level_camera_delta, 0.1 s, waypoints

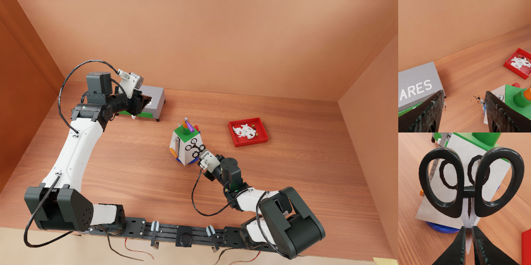R 46 800 411, -50 35 79, 68 -40 61, 9. L -185 586 542, 51 48 71, 82 0 -58, 44. Camera 920, 2 83 55, 100 -2 0

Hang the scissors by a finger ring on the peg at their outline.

R491504508500499500491 L500501500500500500501
